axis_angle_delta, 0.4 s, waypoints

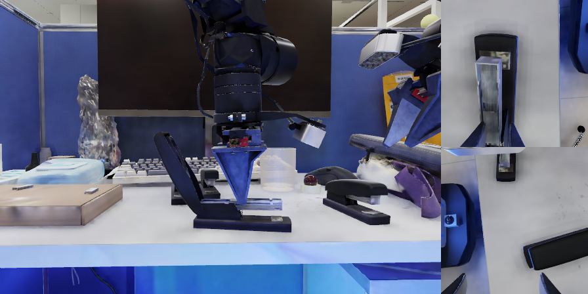R 326 -226 114, 4 57 -82, 99 -10 -2, 55. L 335 -29 45, 6 -5 -100, -99 11 -6, 19. Camera -32 -5 117, 100 1 -4, 1 -100 0

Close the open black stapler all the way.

right position: -0.1 0.0 0.0; rotation: -0.04 -0.05 1.00 0.5; gripper: 5.6
left position: -2.0 1.5 3.8; rotation: 0.14 -0.98 0.17 1.8; gripper: 1.9
